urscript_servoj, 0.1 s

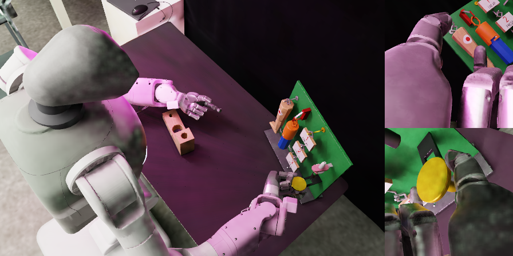R joints 1 -48 95 84 118 -39 2, 508 -468 140, 89 -41 -18, -42 -91 0, 49, tips -53 -68 201, -51 -129 200, -26 -78 97, -6 -81 91, 13 -87 80. L joints 36 -14 43 58 -9 26 -19, 485 -55 163, 0 -80 60, 30 -57 -76, 43, tips -53 72 195, -53 125 195, -28 80 95, -8 83 91, 11 89 81. Camera -20 -527 1156, 33 39 -86, 77 -64 0
servoj([0.0212, -0.8323, 1.6570, 1.4689, 2.0596, -0.6756, 0.0404]) # right
rq_move(123) # right
set_thumb([-0.053, -0.068, 0.201]) # right
set_index([-0.051, -0.129, 0.200]) # right
set_middle([-0.026, -0.078, 0.097]) # right
set_ring([-0.006, -0.081, 0.091]) # right
set_little([0.013, -0.087, 0.080]) # right
servoj([0.6198, -0.2496, 0.7479, 1.0074, -0.1614, 0.4511, -0.3335]) # left
rq_move(140) # left
set_thumb([-0.053, 0.072, 0.195]) # left
set_index([-0.053, 0.125, 0.195]) # left
set_middle([-0.028, 0.080, 0.095]) # left
set_ring([-0.008, 0.083, 0.091]) # left
set_little([0.011, 0.089, 0.081]) # left

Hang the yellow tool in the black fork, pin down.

servoj([0.0381, -0.8327, 1.6481, 1.4545, 2.0566, -0.6815, 0.0387]) # right
rq_move(248) # right
set_thumb([-0.053, -0.067, 0.201]) # right
rq_move(133) # left
